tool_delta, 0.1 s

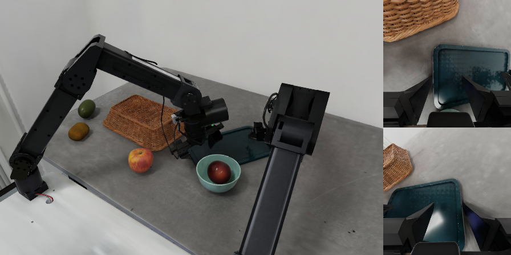R 223 563 739, -47 69 55, 88 30 38, 66. L 23 559 660, 12 93 35, 89 -26 38, 67. Camera 585, 0 58 82, 100 1 0

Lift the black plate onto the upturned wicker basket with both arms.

R499492503503498502499 L499507502497499499499
